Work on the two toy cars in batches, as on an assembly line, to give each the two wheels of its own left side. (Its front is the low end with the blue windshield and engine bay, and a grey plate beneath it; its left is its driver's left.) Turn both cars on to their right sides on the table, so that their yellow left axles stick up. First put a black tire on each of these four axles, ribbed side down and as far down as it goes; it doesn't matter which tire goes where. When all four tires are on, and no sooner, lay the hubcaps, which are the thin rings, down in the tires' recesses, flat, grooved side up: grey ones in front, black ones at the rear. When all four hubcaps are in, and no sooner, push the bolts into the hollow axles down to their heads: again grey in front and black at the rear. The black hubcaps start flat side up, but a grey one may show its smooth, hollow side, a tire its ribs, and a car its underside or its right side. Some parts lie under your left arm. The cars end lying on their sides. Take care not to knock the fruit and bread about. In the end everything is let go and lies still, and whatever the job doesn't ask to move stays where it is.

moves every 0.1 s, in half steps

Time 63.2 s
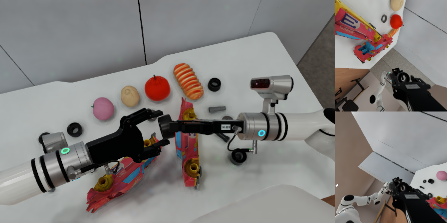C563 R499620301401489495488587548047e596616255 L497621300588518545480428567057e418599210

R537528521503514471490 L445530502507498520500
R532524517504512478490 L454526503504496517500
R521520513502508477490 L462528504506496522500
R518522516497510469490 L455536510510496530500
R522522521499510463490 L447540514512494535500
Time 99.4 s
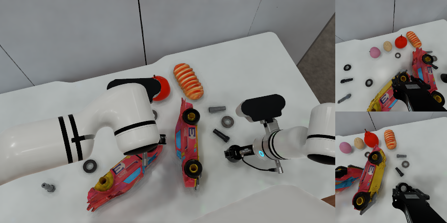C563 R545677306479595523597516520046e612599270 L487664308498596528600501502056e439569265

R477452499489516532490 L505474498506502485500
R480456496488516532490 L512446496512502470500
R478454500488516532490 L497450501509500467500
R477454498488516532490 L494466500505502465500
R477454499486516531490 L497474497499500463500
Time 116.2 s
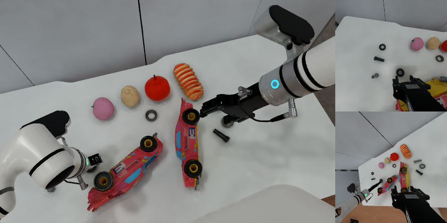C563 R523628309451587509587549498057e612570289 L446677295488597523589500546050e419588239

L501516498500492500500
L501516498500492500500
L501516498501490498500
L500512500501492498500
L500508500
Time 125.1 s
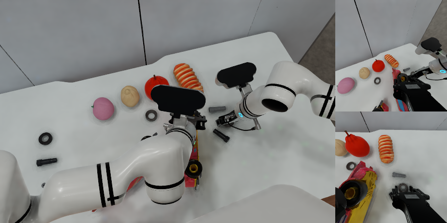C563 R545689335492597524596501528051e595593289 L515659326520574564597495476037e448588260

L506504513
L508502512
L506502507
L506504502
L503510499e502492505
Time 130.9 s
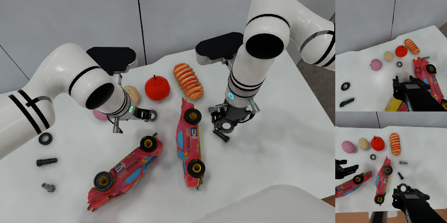C563 R535654314503600499596497527037e582575300 L477659323510595528599492489048e434570262

R460496437488498497490 L425498499501492498500
R461500435489498496490 L423498498501490498500
R463500436489498496490 L426498497500490500500
R465502437488498497490 L426498497502492501500
R464504434488498497490 L426498497502490501500
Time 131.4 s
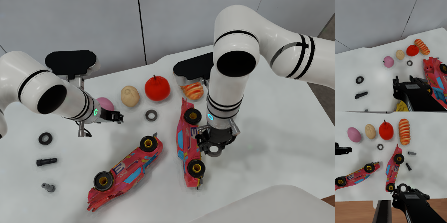C563 R526654299506599490596497528037e572577300 L459660321509595529600492496048e423569255

R463504436489500496490 L425500494502490501500
R464512439489500496490 L429500496504490501500
R467522442489498496490 L425502494504490501500
R469524443487498495490 L426502497504490501500
R479514466492500499490 L424504496503488503500
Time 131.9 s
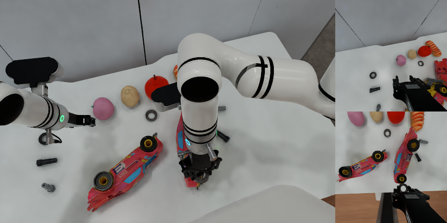C563 R518657285510598481596496528037e561581298 L442661319505595532600493505048e416569247

R493504486 L422506495505488504500
L424506496505490504500
L425512494505490504500
L427514495507488505500
L426516492507488505500
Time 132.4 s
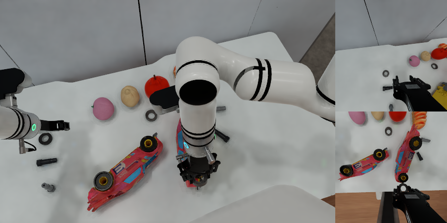C563 R517658284510598480596496528037e561581298 L424664317499593536599496514048e411570240

L430526492507488505500
L434534493506488507500
L445536493505490504500
L468524498504494501500
L481526499504494501500
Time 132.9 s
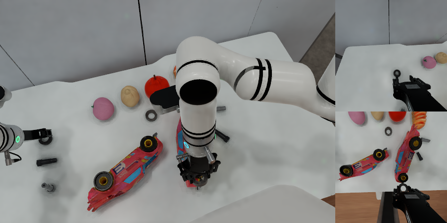C563 R517658284510598480596496528037e561581298 L411671316492591540598499522048e410574235

L490530503504494501500
L493532497501496503500
L496526500503498503500
L495520502504496501500
L493516502
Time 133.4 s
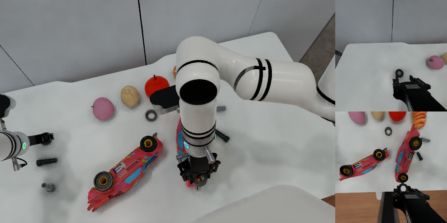C563 R517658284510598480596496528037e561581298 L409678315489590541597500526048e411578234

L495514502
L496514500502498501500
L496514500
L495514502
L497506503
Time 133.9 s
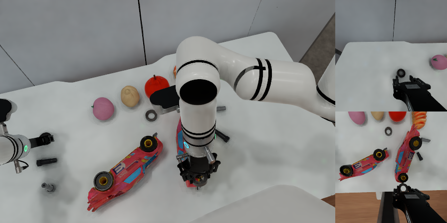C563 R517658284510598480596496528037e561581298 L408681315489590542596500527048e412581234

hold
hold
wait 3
R500502506 L498504506502498501500
R499502513 L496508509
R498502516501500498490 L498510510
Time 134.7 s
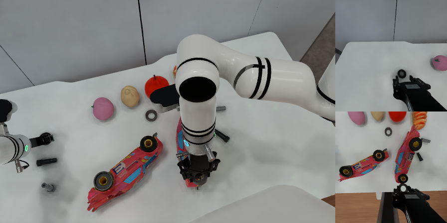C563 R517658285510597480596496528037e561581298 L408682316488590542596500528048e413582235

R498502516 L500508511
R498502516 L502508512
R498502516501500498490 L501508513
R498502516 L501508513
R499502514 L502508512
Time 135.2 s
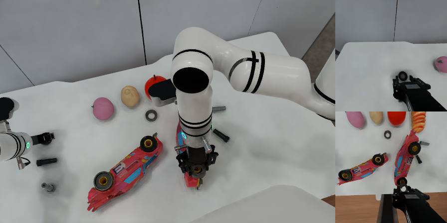C563 R517658289511597480596495528037e559580298 L407685318488590542596500528048e415583237

R499504513501498498490 L503508510
R499504513 L501510509
R499504508 L501512509
R499504508 L503512510
R499506508 L503512510
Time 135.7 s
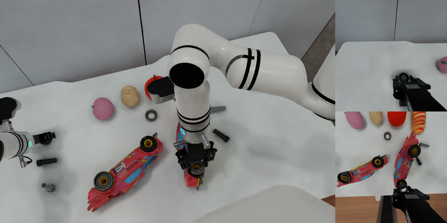C563 R517659291511597480596495529037e558579298 L406688320488590542596500528048e418585239

R502506507 L503510508
R500508504 L505506504
R501510503 L505500504
R500510504
R500508506
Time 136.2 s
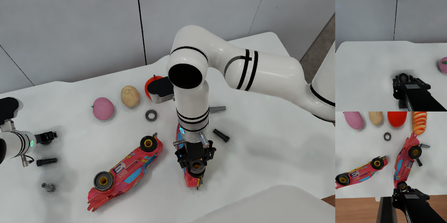C563 R516661292511597480596495529037e558580297 L407689321488590542596500528048e419586240

R500506506506500500490
R500504506514500503490
R501504503521498506490
R503506503525498508490
R502506501523496507490
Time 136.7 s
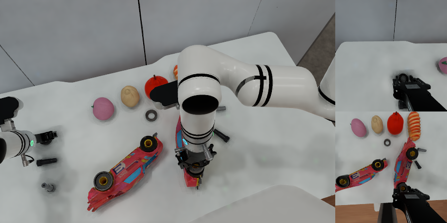C563 R516662293507600495596495527037e562582298 L407688321488590542596500528048e419586240

R503506499521496506490
R503504499515496506490
R502506501509498504490
R501506503516500504490
R502504501525498508490
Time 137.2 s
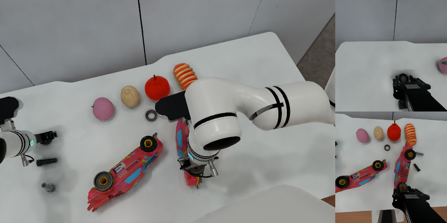C563 R516663293502599511596495527037e565584297 L407688321488590542596500528048e419586240

R501502496515496506490
hold
hold
hold
R500500500501500498514 L500500500500500500460
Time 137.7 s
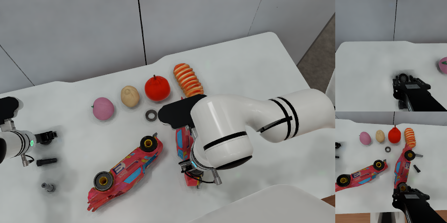C563 R517663293500599515596496528037e566585297 L407689321488590542596500528043e419586240

R500500500501500498510 L500500500500500500460
R500500500500500500507 L500500500500500500463
L500500500500500500463
L500500500500500500463
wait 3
R515468512501500503500 L500456500494506504490
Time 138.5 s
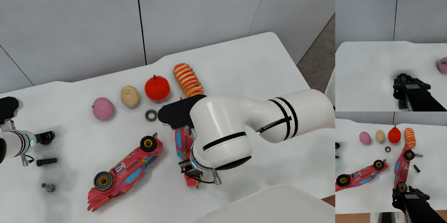C563 R517662293500599515596496528046e567584297 L408688320488590541596500527037e418585241

R529438524502500505500 L498412499489514506490
R540440535504500506500 L490400505490520509490
R544458535 L491416496489518506490
R545466533502502505500 L500428494490516505490
R526480521 L518440481490516505490
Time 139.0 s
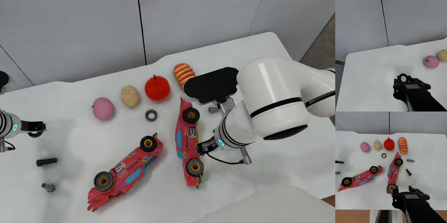C563 R526651300495598517596500529046e578578300 L409668319490594533599506511037e413571242

R512496509 L535454466489516506490
L540464460489516506490
L538472459490518505490
L541480456490518505490
L544484453490516505490
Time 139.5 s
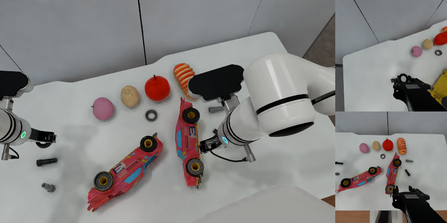C563 R526650300495598517596500528046e580578300 L422661308492597525599510495037e410564241

L546486454490518505490
L544488453488520504490
L546490454488518502490
L548492454488518502490
L549496453488518502490
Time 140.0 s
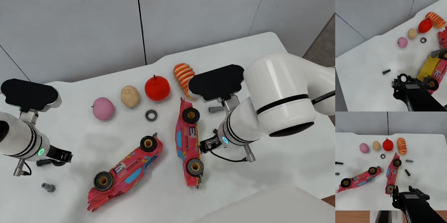C563 R526650300495598517596500528046e580578300 L435658296493599516597510478037e411561242

L550496455490518503490
L553498452489520500490
L553498452489520500490
L549498457489518500490
L533500472494512500490
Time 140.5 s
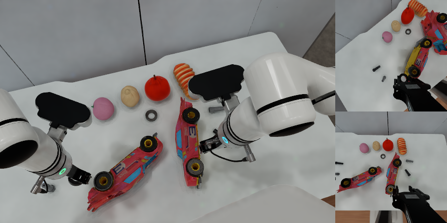C563 R526650300495598517596500528046e580578300 L447658284495600508592508463037e413560246

L526500478496508499490
L525500475494510500490
L526500478494510500490
L521502480496508500490
L517502483498506499490
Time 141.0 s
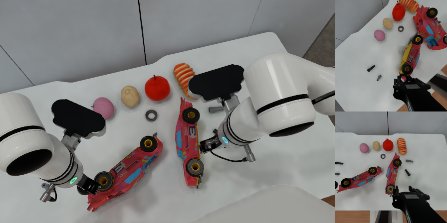C563 R526650300495598517596500528046e580578300 L453658279495600504590506456037e415561248

L514500486498506499490
L511500489
L511500489497504501490
L511500489496506500490
L513500490496506499490
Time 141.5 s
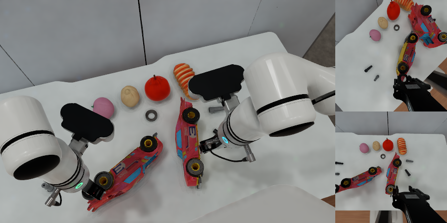C563 R526650300495598517596500528046e580578300 L456658277496600502588505453037e416561249

L505502493
L501502496
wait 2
L504502501
L506502507
L507502514
